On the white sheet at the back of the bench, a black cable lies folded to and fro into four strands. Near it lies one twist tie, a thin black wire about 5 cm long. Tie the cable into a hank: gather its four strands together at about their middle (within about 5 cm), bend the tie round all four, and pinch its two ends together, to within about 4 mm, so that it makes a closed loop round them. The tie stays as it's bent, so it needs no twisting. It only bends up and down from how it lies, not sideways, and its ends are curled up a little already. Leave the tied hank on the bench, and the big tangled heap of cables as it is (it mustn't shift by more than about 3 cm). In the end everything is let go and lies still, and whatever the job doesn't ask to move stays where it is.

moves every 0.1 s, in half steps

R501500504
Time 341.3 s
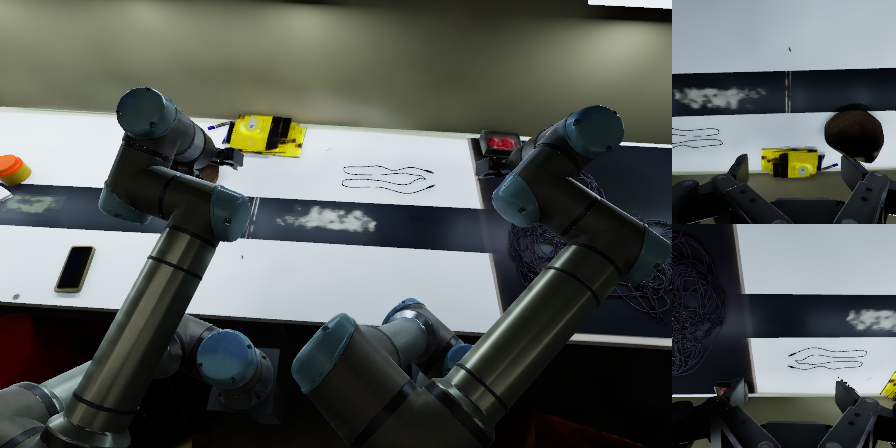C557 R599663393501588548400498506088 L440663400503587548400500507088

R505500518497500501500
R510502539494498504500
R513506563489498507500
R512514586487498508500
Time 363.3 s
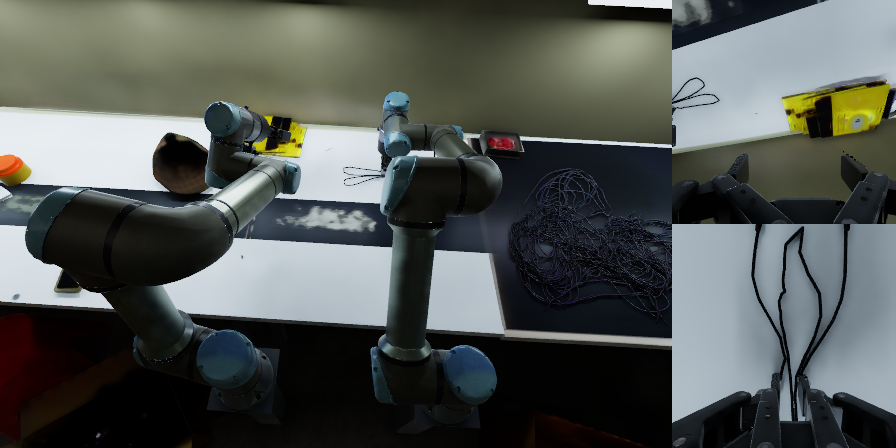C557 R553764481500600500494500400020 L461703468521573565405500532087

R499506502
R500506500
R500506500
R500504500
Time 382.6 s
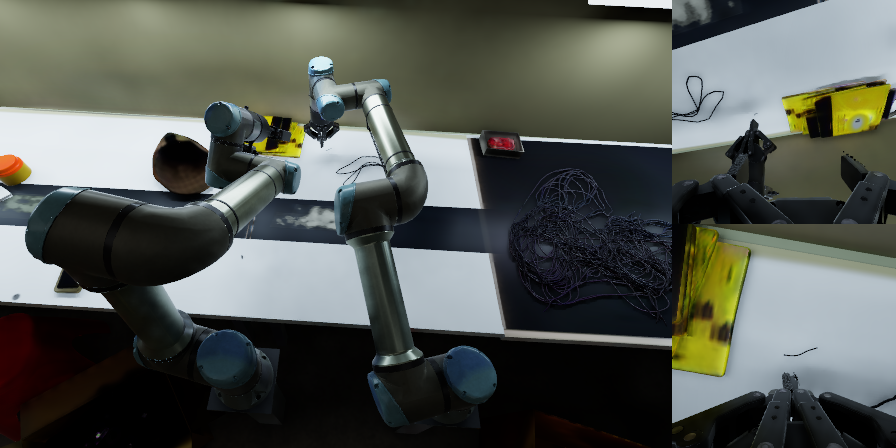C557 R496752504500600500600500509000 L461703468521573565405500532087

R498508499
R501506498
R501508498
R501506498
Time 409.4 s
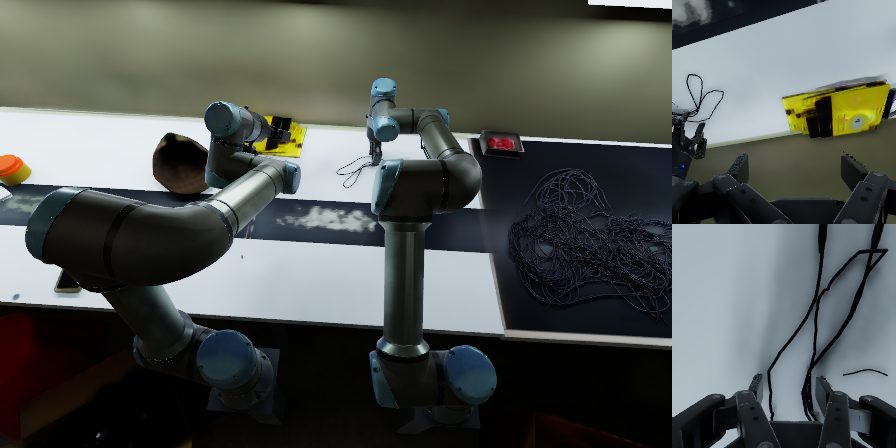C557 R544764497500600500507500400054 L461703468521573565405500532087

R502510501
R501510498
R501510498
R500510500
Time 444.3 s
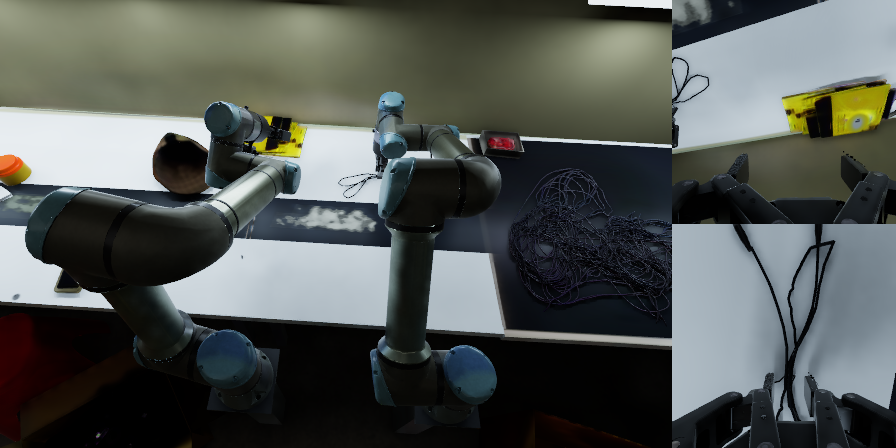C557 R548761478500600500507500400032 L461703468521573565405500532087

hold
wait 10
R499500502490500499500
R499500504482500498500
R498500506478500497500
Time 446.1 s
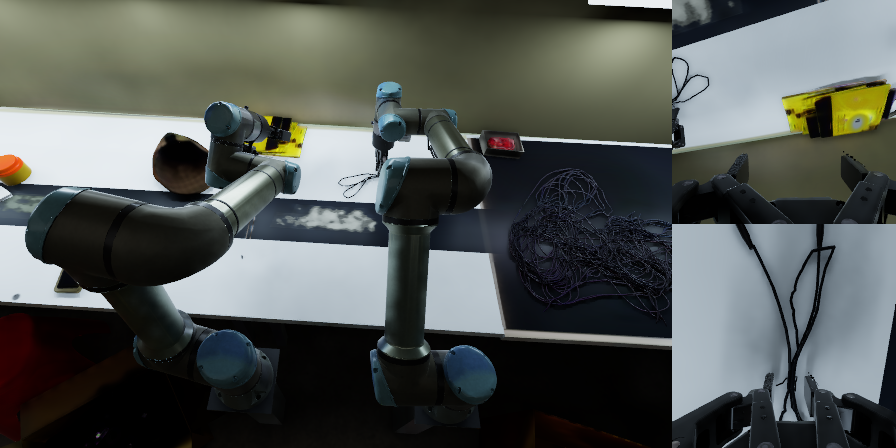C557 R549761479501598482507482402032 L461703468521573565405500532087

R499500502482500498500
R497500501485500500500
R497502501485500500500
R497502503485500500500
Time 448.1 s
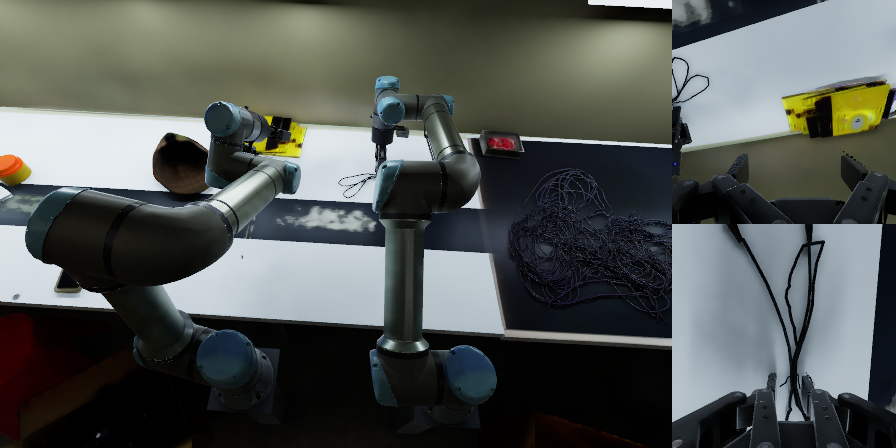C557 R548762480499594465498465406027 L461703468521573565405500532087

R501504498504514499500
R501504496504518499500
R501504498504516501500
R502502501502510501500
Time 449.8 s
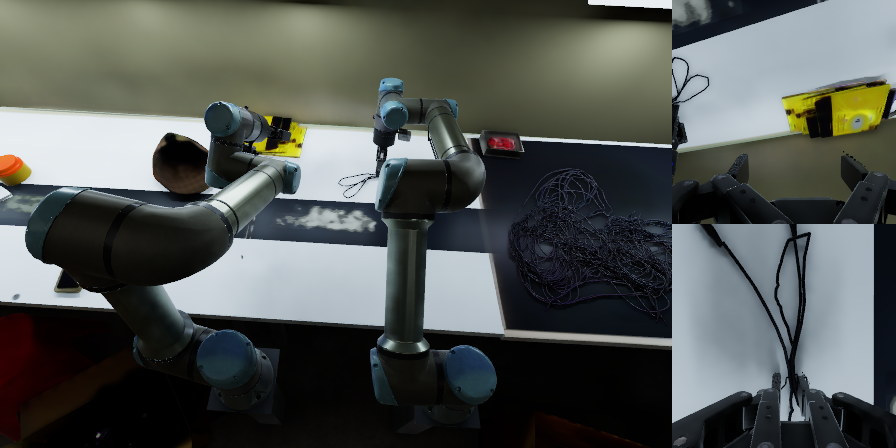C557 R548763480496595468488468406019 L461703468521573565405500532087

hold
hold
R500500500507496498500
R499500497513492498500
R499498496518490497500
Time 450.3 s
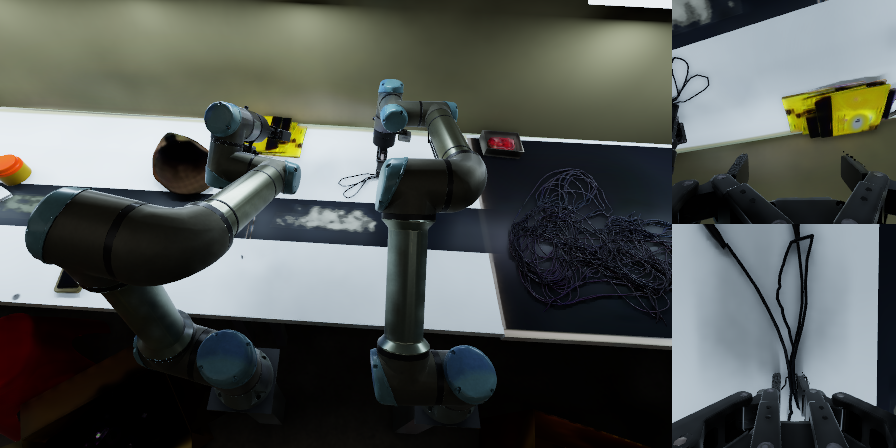C557 R548763479497596473491473404019 L461703468521573565405500532087

R497496497513494500500
R499498497509496499494
R496498499506498500494
R499498497504498499495
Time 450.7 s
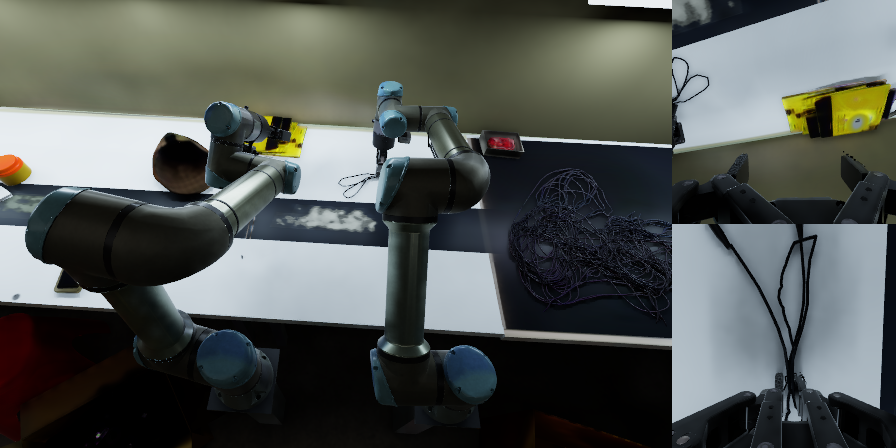C557 R548762479498598478493478403013 L461703468521573565405500532087

R498498499
hold
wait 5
R501500498511492499500
R501500498519484500500
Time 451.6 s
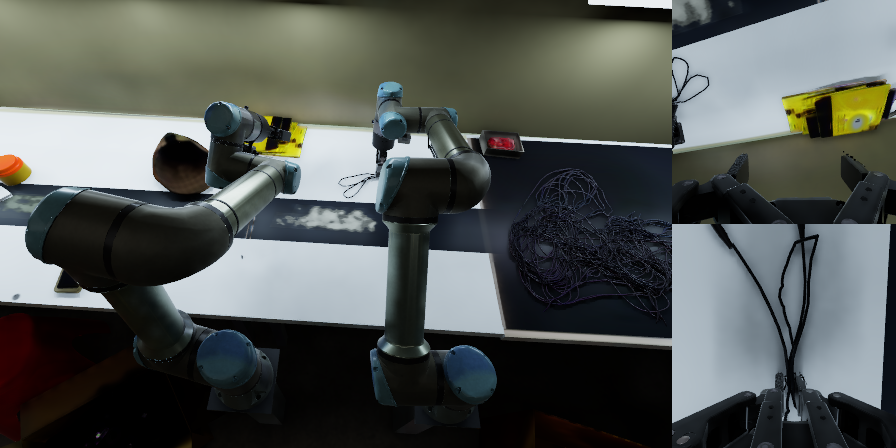C557 R548762479499598482496482402013 L461703468521573565405500532087

R499498496519484500494
R501498498513490500494
R501498498504496499494
hold
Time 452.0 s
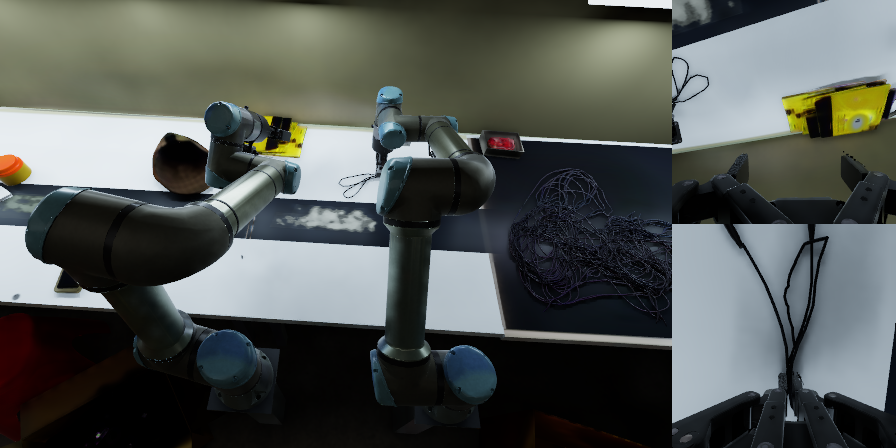C557 R548762479500599489502489401008 L461703468521573565405500532087

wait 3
R498500499
R499500497500496500500
R499500497500496500493
R501502498500498500493
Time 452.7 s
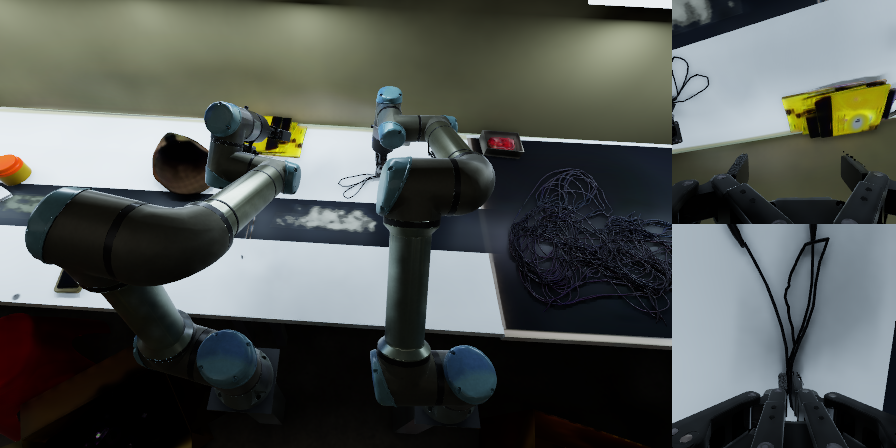C557 R548762478500599489504489401006 L461703468521573565405500532087

R500500500500500500493
hold
hold
hold
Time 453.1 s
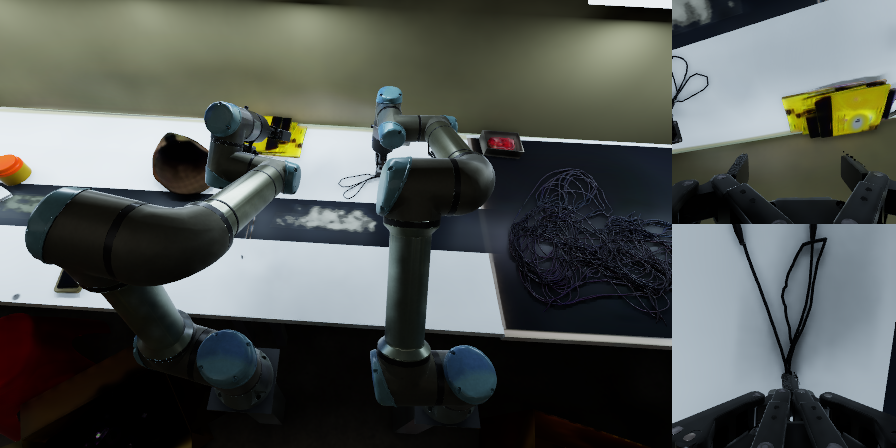C557 R548762478500599489503489401001 L461703468521573565405500532087

hold
hold
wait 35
R500500500500500500514
R500500500500500500511
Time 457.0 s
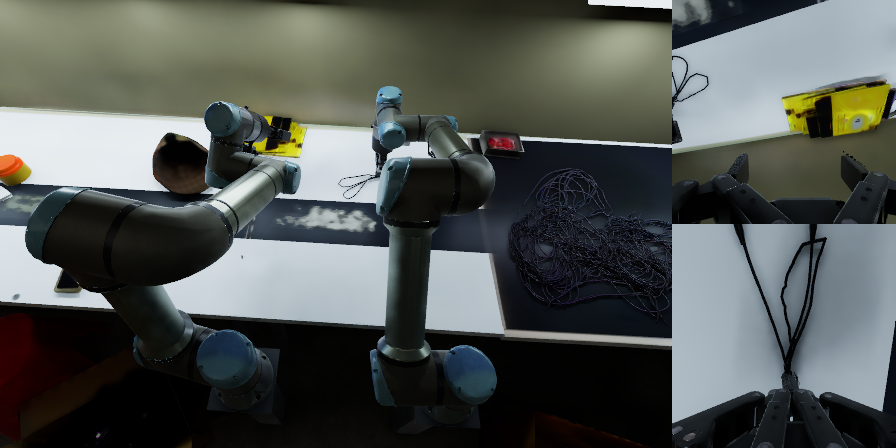C557 R548762478500599489504489401006 L461703468521573565405500532087

R500500500500500500511
hold
hold
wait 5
R500498500500500500516
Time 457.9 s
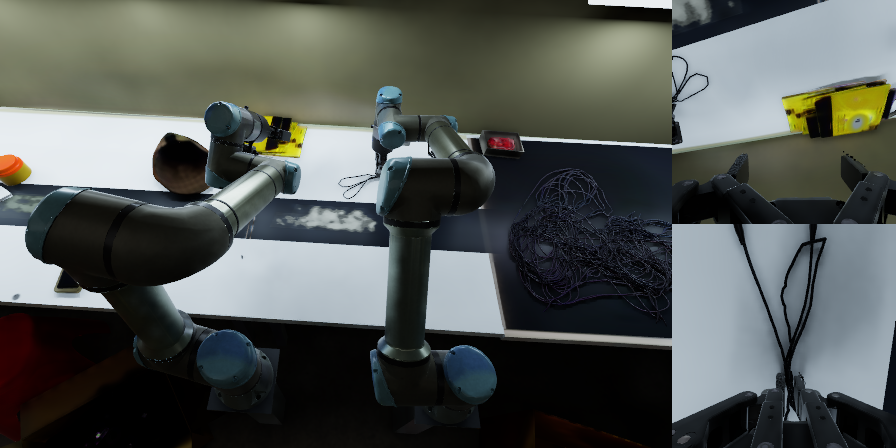C557 R548762478500599489504489401012 L461703468521573565405500532087

R500496500500500500516
R500492500485500500528
R499488502469500498517
R498488508456500499512
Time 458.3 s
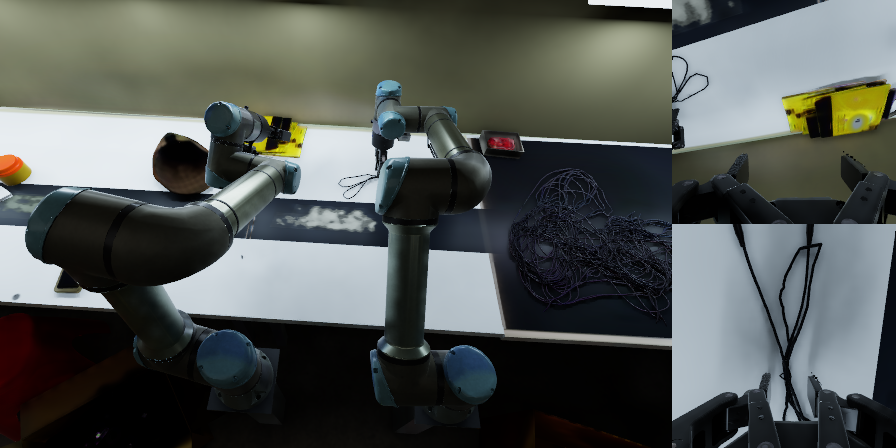C557 R548760478501597478504478403039 L461703468521573565405500532087

R498492508454500498500
R498496506473500500500
R499500502488500498500
R499504497
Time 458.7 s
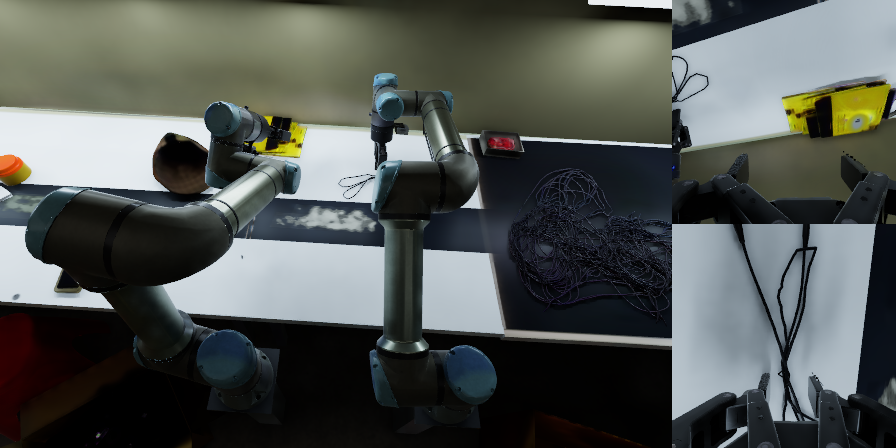C557 R548759479502593462503462407040 L461703468521573565405500532087

hold
R500504500
R500504500
hold
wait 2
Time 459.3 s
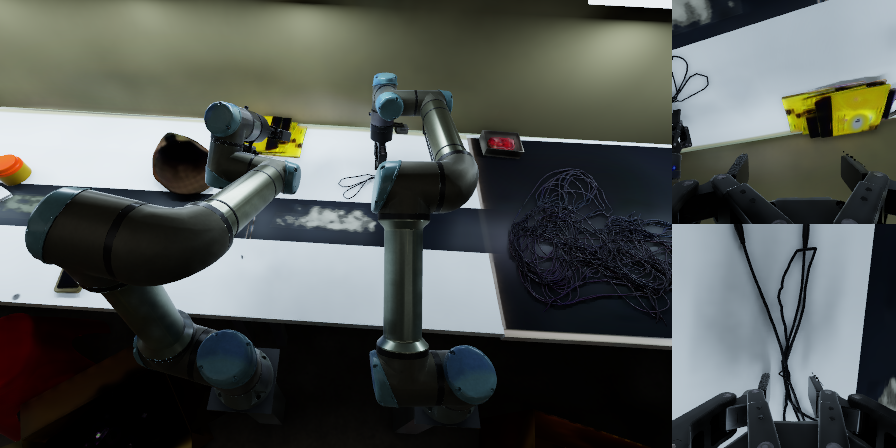C557 R548759479502593462503462408040 L461703468521573565405500532087

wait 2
R500500500516500501500
R500498500533500502500
R499492496546500502500
R501490496546500502500
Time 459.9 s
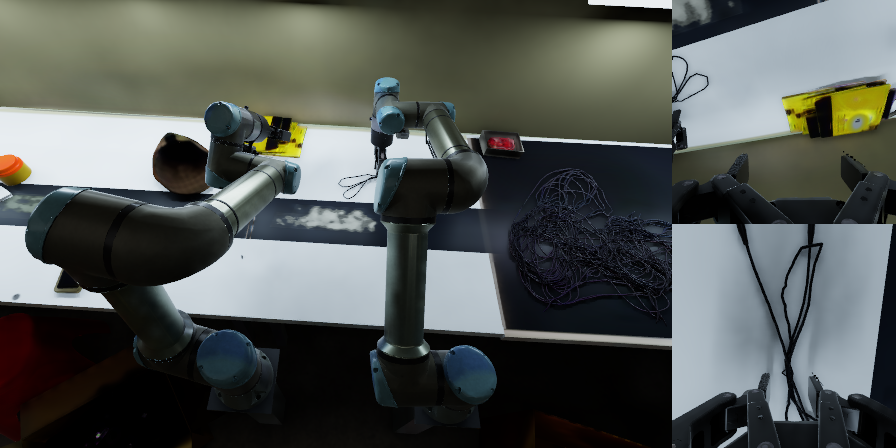C557 R547759479501598481504481402040 L461703468521573565405500532087

R502492494544500501500
R504492495543500503500
R503494497527500502500
R503494497525500502500
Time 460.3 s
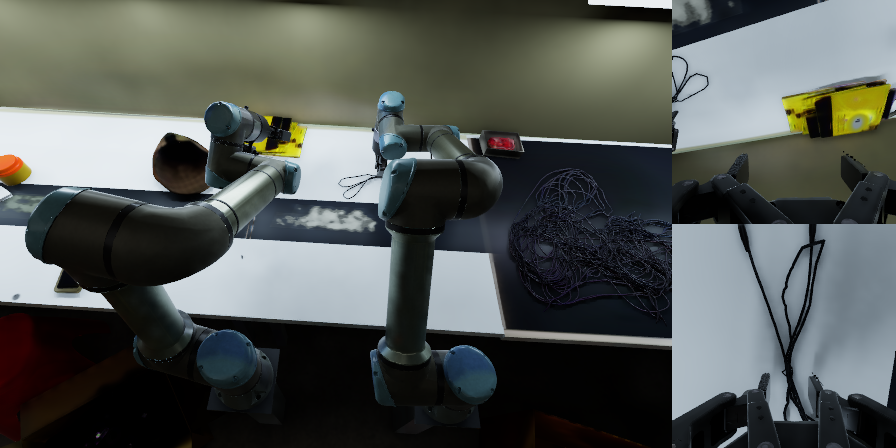C557 R548759478500600504504504400040 L461703468521573565405500532087

R501494498527500500500
R502496494529500501500
R501496496527500502500
R503496497525500502500
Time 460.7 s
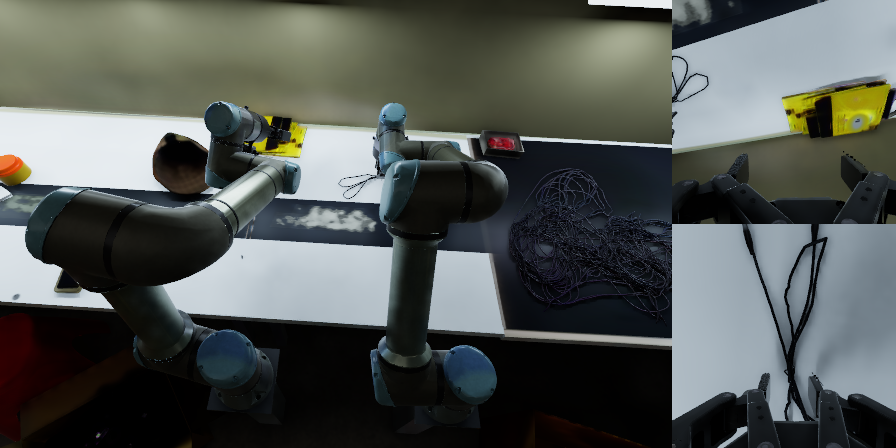C557 R547759478499598520504520402040 L461703468521573565405500532087

R501496496527500500500
R501496496519500500500
R501496496519500500500
R501496496521500500500
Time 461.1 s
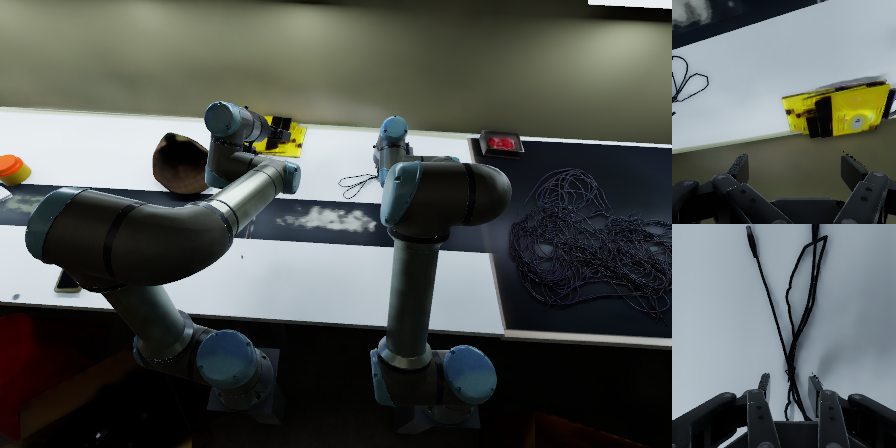C557 R548759477499594534503534406040 L461703468521573565405500532087

R501496496527500502500
R501496496520500502500
R503496497520500502500
R503496497521500500500
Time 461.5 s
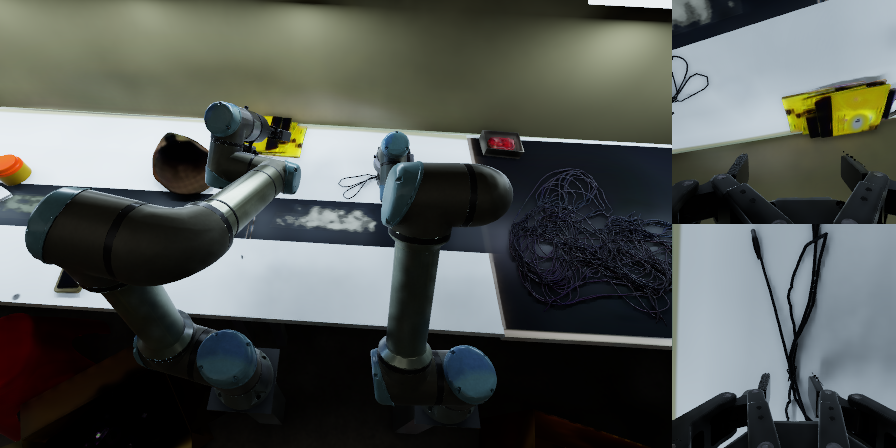C557 R547758477498589546503546412040 L461703468521573565405500532087

R501498496525500500500
R501502496521500500500
R501504496511500499500
hold
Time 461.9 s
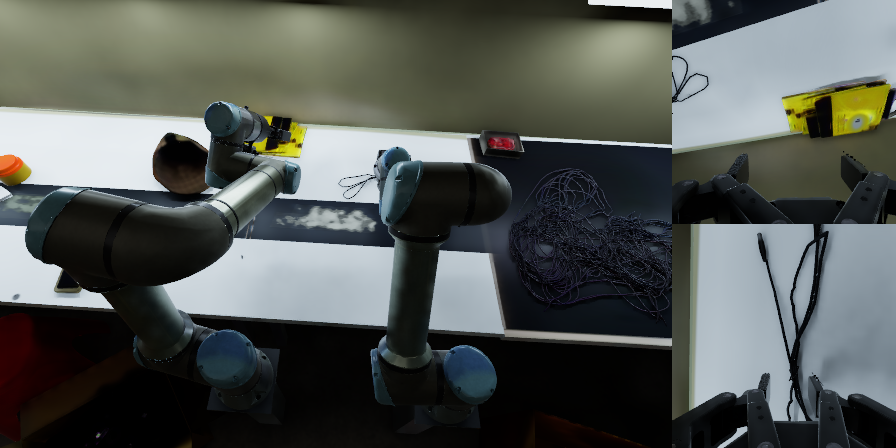C557 R548758477498583556503556417040 L461703468521573565405500532087

hold
hold
hold
R497488503499504508500
R496476507499510516500
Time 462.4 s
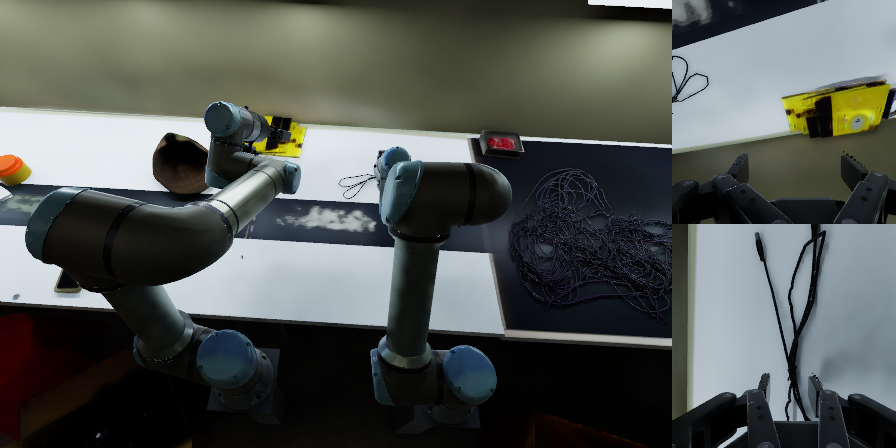C557 R547758477497583555501555417040 L461703468521573565405500532087

R494466511499514523500
R497470510499512516500
R494474513499516523500
R491478516497520528500
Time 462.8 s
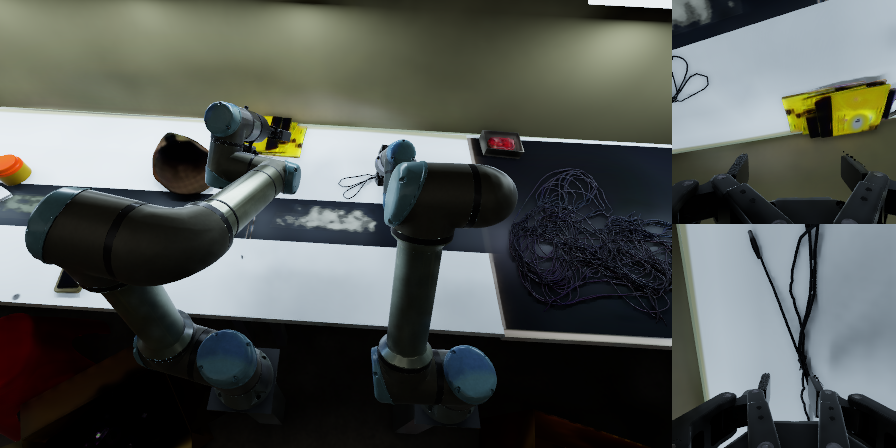C557 R546753478491583555486554417040 L461703468521573565405500532087

R489482520497526537500
R489486520497526537500
R489492520497526537500
R490500518497524535500
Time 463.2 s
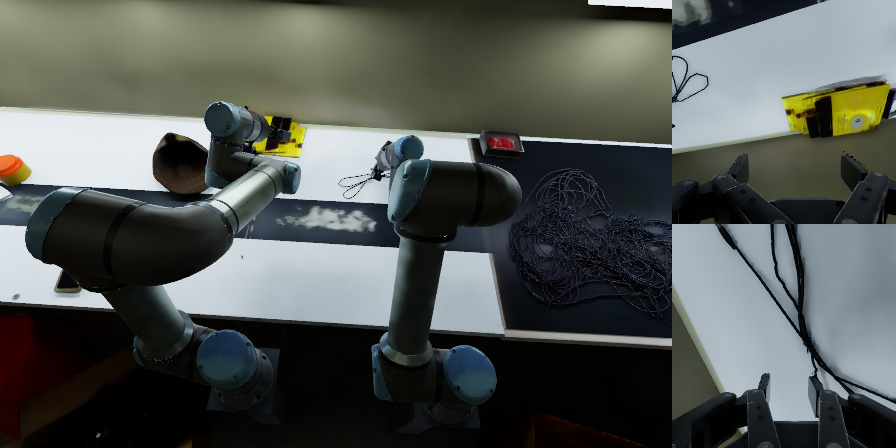C557 R543751482481581555461545420040 L461703468521573565405500532087

R490506518497524535500
R490508518497524535500
R489510520497524535500
R490510518498522533500
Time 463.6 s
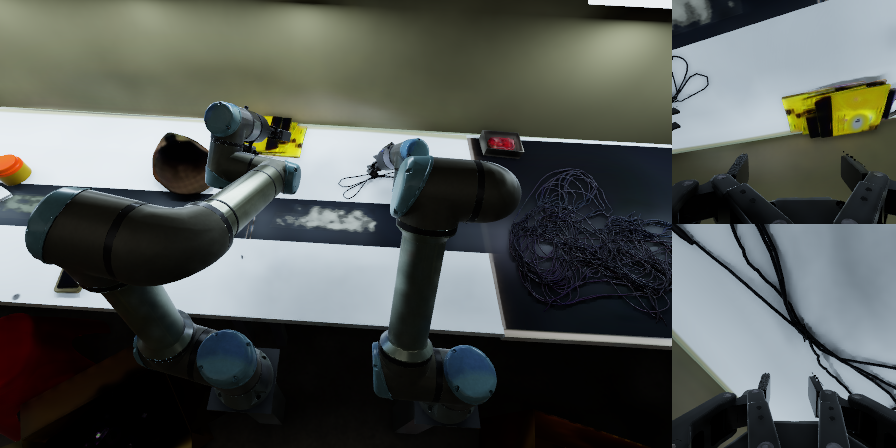C557 R541753485472577557441533426040 L461703468521573565405500532087

R494510513498518525500
R494510511498514520500
R496508511498514518500
R496510511500514521500
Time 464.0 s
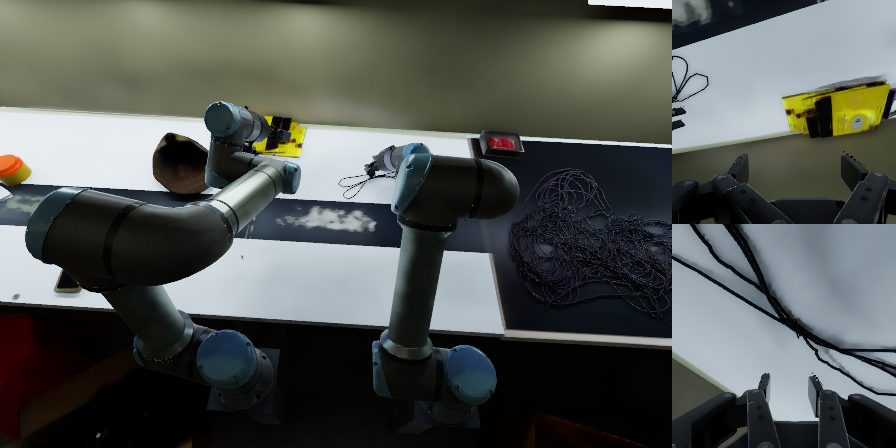C557 R540755487467573559430524432040 L461703468521573565405500532087

R497508510499512516500
R498508508500510515500
R498506508498510512500
R498506508500510515500
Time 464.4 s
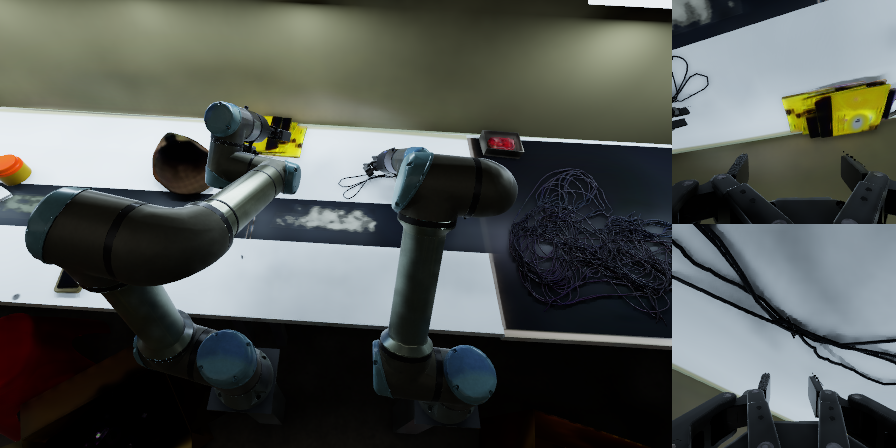C557 R539756488464571561424517437040 L461703468521573565405500532087

R498508506498508512500
R498506506499506510500
R498504506499506508500
R498502506499506508500
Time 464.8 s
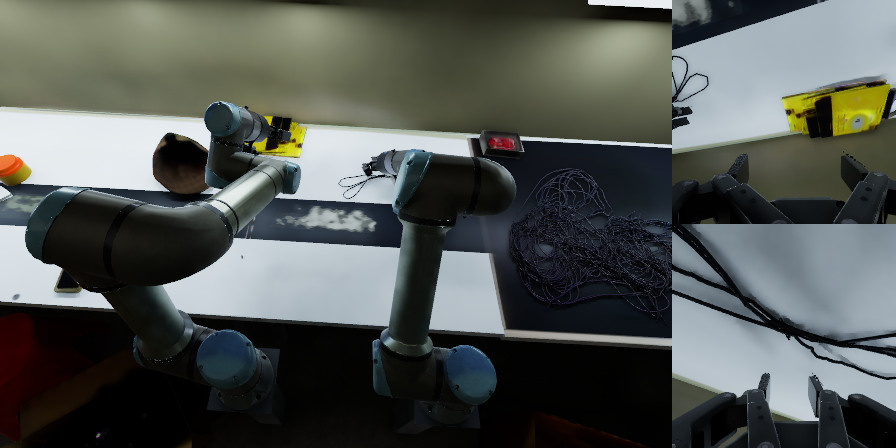C557 R538757489462569562421511440040 L461703468521573565405500532087

R500504506499506508500
R501504504500504506500
R501504504500504506500
R499502504500504506500
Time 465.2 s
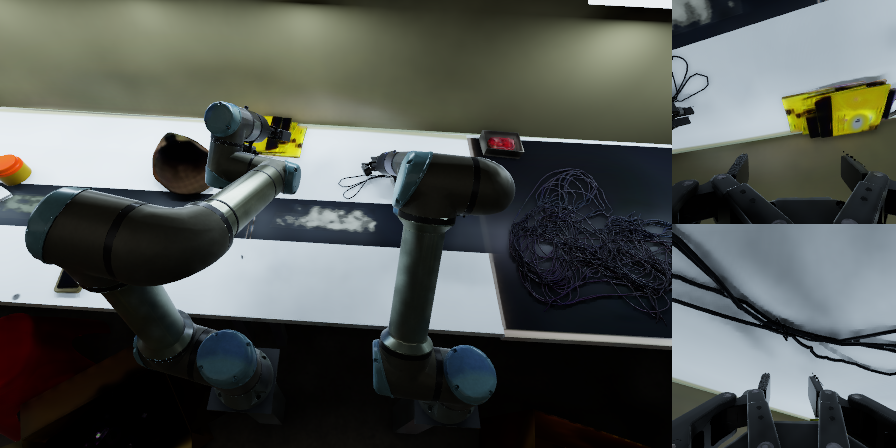C557 R538758489461567563419508442040 L461703468521573565405500532087

R501504504499506508500
R501504504499506508500
R501504504499506508500
R499504504500504506500
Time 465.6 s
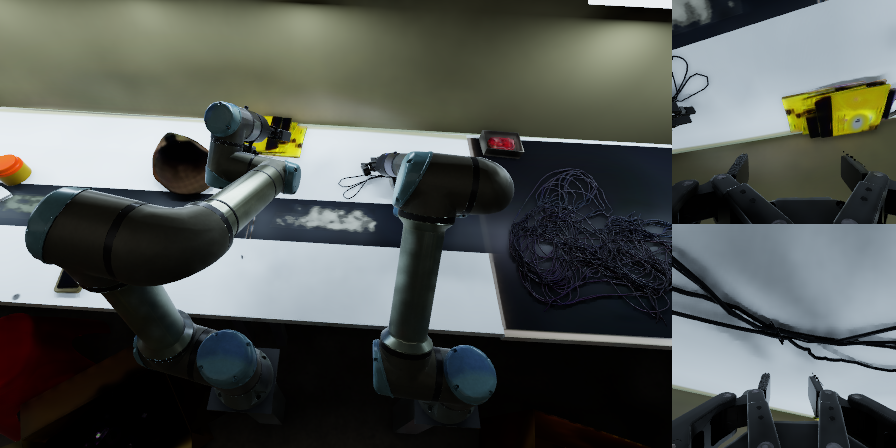C557 R537759490460566564417503445040 L461703468521573565405500532087

R500502506500504506500
R500504506500504506500
R501502504500506506500
hold
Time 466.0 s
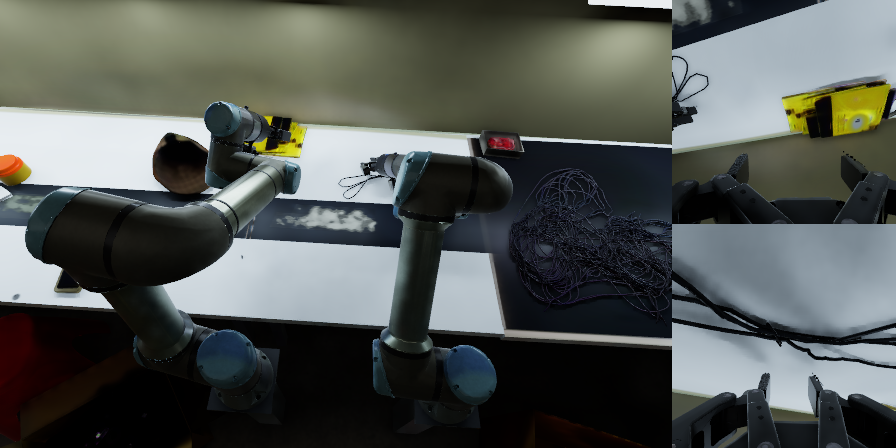C557 R537759491459564565415500447040 L461703468521573565405500532087

hold
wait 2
R500490500
R500478500
R500466500
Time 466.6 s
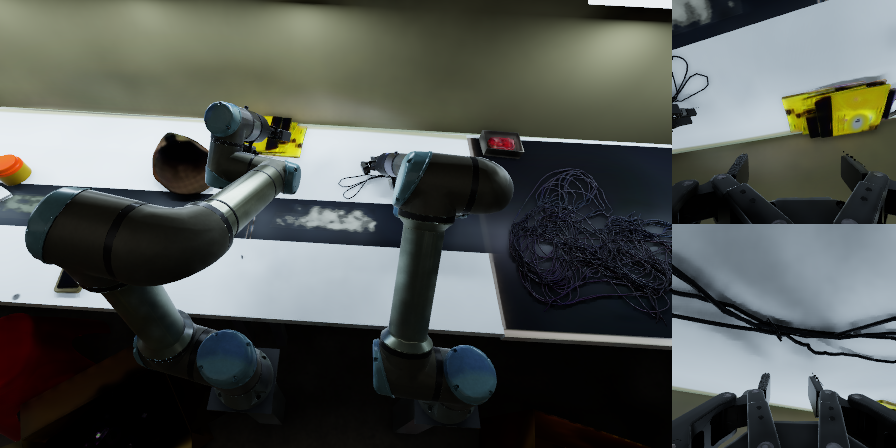C557 R537757491460564565415500447040 L461703468521573565405500532087

R500462500
R500462500
R500462500
R500466500
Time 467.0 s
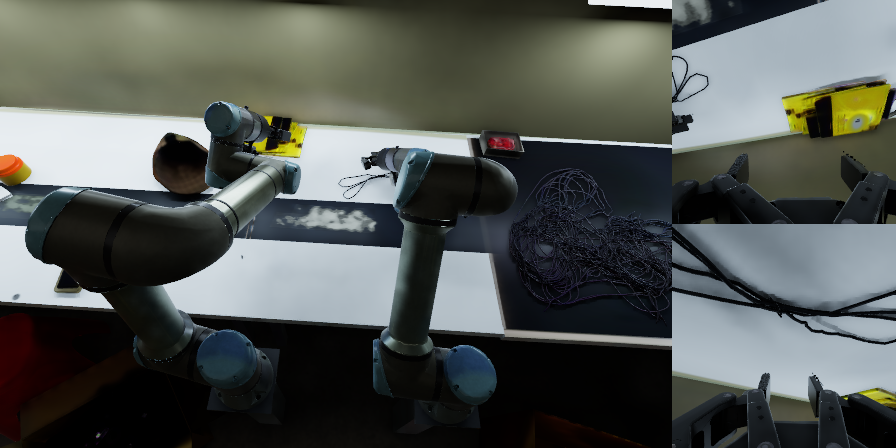C557 R537751491460564565415500447040 L461703468521573565405500532087

R500466500
R500466500
R502462501
R501462503
